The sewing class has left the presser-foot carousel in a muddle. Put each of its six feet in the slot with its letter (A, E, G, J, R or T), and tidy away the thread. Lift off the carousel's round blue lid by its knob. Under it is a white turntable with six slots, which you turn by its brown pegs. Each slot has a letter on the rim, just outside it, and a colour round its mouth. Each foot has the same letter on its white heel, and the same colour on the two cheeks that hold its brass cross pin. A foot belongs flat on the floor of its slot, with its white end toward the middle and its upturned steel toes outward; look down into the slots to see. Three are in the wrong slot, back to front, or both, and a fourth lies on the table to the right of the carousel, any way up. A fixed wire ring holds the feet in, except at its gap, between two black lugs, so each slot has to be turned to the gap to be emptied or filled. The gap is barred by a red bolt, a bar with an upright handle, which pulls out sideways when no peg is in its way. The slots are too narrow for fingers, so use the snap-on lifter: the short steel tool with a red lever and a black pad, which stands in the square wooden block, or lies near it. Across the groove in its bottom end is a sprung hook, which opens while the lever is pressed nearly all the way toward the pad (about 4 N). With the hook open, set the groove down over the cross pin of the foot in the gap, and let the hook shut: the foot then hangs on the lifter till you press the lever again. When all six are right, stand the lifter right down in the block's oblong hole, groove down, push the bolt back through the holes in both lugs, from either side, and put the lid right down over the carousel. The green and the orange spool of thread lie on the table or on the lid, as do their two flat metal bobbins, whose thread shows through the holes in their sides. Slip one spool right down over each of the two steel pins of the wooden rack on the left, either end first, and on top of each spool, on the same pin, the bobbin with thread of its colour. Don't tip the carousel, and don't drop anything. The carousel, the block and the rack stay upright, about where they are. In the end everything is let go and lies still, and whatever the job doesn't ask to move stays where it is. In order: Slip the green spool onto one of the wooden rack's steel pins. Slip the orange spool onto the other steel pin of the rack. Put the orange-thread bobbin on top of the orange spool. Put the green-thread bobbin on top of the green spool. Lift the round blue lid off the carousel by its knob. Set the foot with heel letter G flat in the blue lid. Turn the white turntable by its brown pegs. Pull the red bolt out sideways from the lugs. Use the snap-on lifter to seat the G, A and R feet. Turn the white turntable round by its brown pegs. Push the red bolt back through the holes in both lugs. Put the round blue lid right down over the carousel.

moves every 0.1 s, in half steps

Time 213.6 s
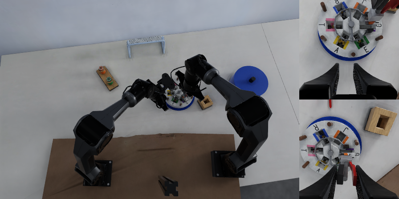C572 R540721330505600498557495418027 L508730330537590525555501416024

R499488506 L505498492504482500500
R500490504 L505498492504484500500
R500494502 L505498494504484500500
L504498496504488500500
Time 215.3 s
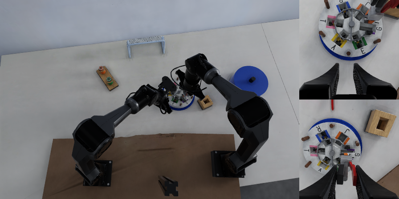C572 R540720331505600499558496418027 L510730326532589532565503424024

R519458508502500502500 L534502519
R545464518 L538528523
R568480526 L528558519
R553496519 L513554513496502502500
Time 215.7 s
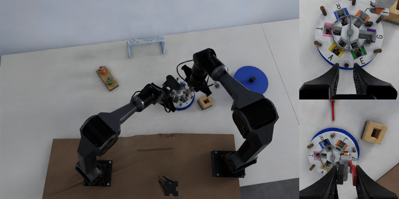C572 R548715334505600501557498418027 L514734329533589532565503424024

R528502506 L505532512498506500500
R506502499 L489512533500520500500
R500502496 L479502556500534500500
R498502496 L478502564498542500500
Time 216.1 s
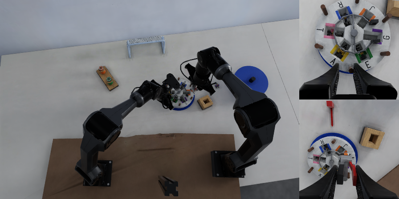C572 R550714335505600501558498418027 L513736335536589528555504417024

R498504496 L483504559498546502500
R498502496 L493504554498548500500
R498502496 L502504550498550500500
R500502496 L506504545498544500500
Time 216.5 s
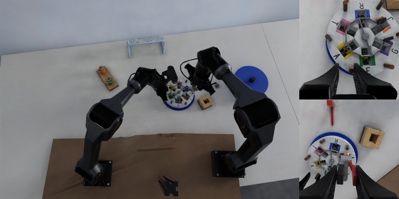C572 R550714335504600501558498419027 L513736346542589518531504405024

L509504539498538500500
L506504523496524500500
L501506508496512500500
L488486497496504500500
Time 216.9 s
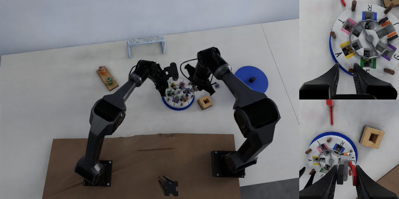C572 R550715335504600501558498419027 L514736350544589512519504402024

L477468492
L452470478
L433478464
L433492462
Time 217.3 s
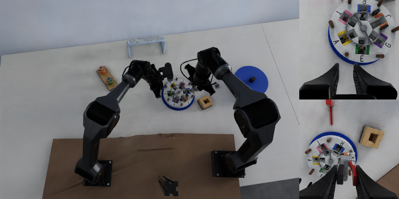C572 R550715334504600500558498419027 L506731346543590511519504402024

L433498462
L431496462
L437494464
R479500492 L450494472
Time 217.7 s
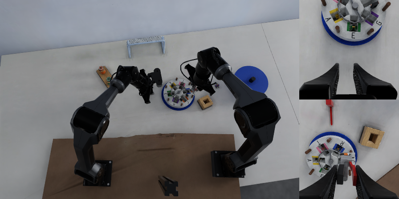C572 R550715334504600500558498419027 L495731340543590511519503402024

R463500487 L464496479
R455500482 L471498483
R459500484 L481498488
R471508491 L489498491
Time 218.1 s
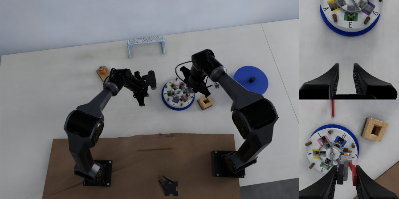C572 R544715332504600500558498419027 L490730337543589512519504402024

R480514496 L493498493
R484518499 L494498495
R486522499 L494498495
R484526501500502498500 L494498495
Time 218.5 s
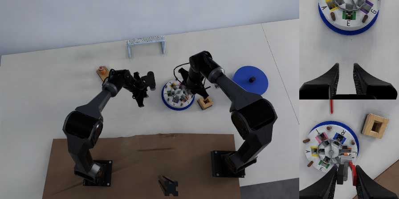C572 R543716331505600499558497419027 L489730336543589511518504402024

R484526503 L494498497
R486526503 L496498498
R490520503
R494516503
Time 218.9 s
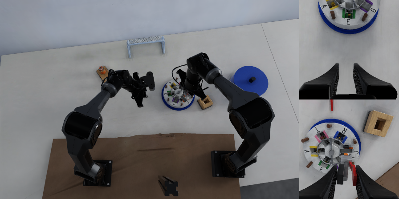C572 R541718330505600499558497418027 L488730336543589511518504402024

R494512503
R495510506
R495510506
R495510506
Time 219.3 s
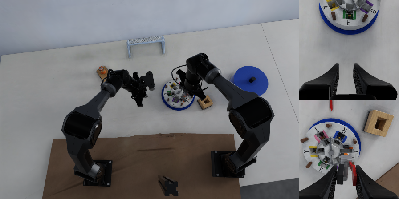C572 R541719330505600499557496418027 L488730336544589512519503402024

R496506504
R498504504
hold
hold
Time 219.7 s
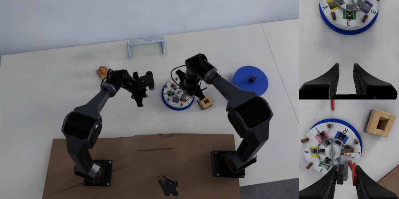C572 R540720331505600500557497418027 L489730336545589512519503402024

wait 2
R500494500
R500490500
R500490500500454500500
R500490500500410500500
R500490500500376498500
R498490500502364498500
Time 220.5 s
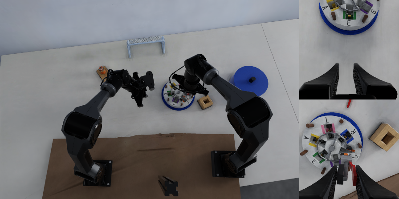C572 R541720331505600501588497452027 L489730336545589512519503402024

R498490502502362498500
R500490502502360498500
R502490500502360498500
R502492498502360498500
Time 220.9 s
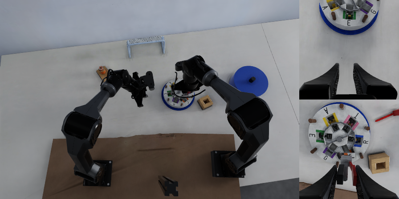C572 R543720331502600503596497527027 L489730336545589512519503402024

R502494498502362498500
R500494500502360500500
R498492502502360500500
R498492502504360500500
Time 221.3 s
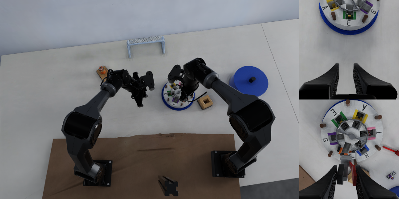C572 R544720332499600502549498587027 L489730336545589512519503402024

R498492502504362502500
R498492502502362502500
R496492502502362502500
R498492500502362502500
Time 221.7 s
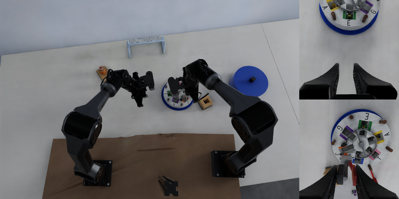C572 R543720334497600500472499596027 L489730336545589512519503402024

R498500496502406502500
R497506494502448502500
R495508493504482502500
R495508493504490502500
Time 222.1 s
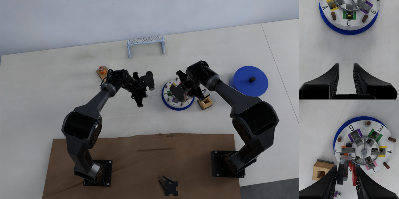C572 R542721334497600499444499583027 L489730336545589512519503402024

R495510493504492500500
R495504493504494500500
R496500498
R498496498
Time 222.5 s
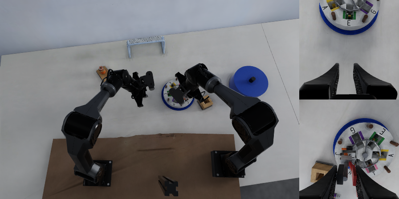C572 R542723333497600500442498582027 L489730336545589512519503402024

R500494500
R500494500
R498494500
R500494500
hold
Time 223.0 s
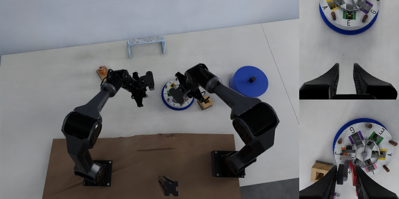C572 R542722333497600501442498582027 L489730336545589512519503402024

hold
hold
hold
R500506500
R500512500498500502500
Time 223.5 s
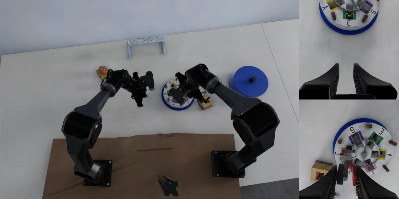C572 R542722333497600501442497581027 L489730336545589512519503402024

R500518502498502504500
R500516502
R500514500
R502510498
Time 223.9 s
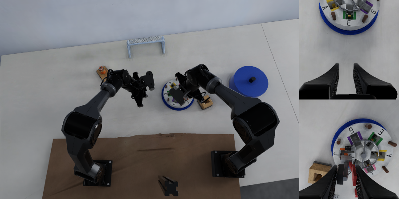C572 R541723333496600502441496581027 L489730336545589512519503402024

R502510498
R502510498
R500508500
R500506498
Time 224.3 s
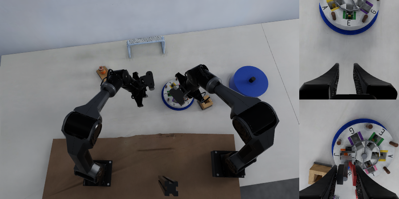C572 R541724333495600501442497581027 L489730336545589512519503402024

hold
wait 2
R500504500
R500508502
R500512502
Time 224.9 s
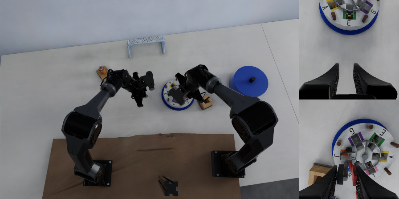C572 R541725333495600500442497582027 L489730336545589512519503402024

R500516502
R500518500
R500518500
R500518502
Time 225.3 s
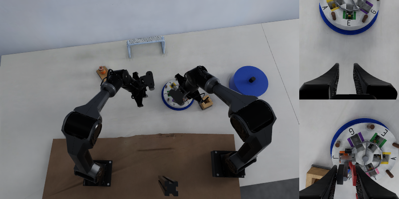C572 R541728333495600500442497582027 L489730336545589512519503402024

R500518500
R500518500
R500518502
R500512502
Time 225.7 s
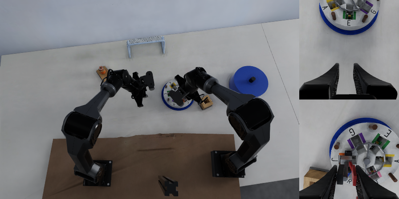C572 R541731333495600500442497582027 L489730336545589512519503402024

R500506500
hold
hold
hold
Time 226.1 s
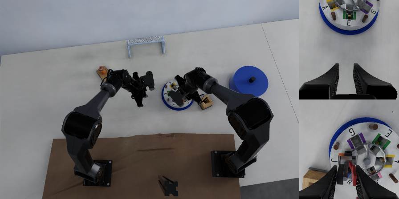C572 R541731333495600500442497582027 L489730336545589512519503402024

R500500500500500498487
R500500500500500498487
R500500500500500500492
R500500500500500500493
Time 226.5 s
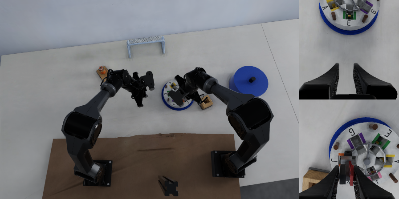C572 R541731333495600500443497582021 L489730336545589512519503402024

R500500500500500498493
R500500500500500498493
R500490500
R500478500
R500454502
R500432502
R498414504
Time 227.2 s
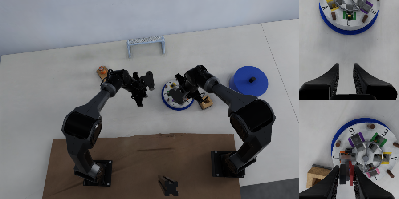C572 R541726333496600500443498582021 L489730336545589512519503402024

R498410504
R527436514502508500490 L523500510498500502500
R556464525502514500490 L544498520
R577484535502520500490 L562498528
